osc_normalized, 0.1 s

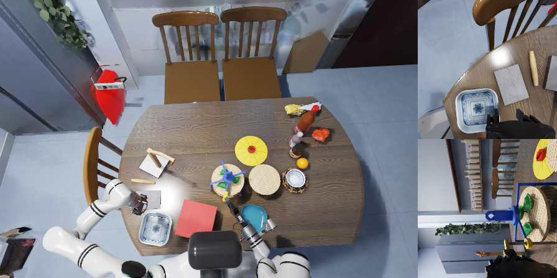R 272 -82 201, 86 50 -1, -1 0 -100, 8. L 270 295 170, 0 0 -100, 94 -33 0, 42. Camera 71 -10 1302, 42 -1 -91, -5 -100 -2

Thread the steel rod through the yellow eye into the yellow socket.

[0.000, 0.002, -0.036, 0.000, 0.000, 0.000, 1.00, 0.000, 0.000, 0.000, 0.000, 0.000, 0.000, -0.31]
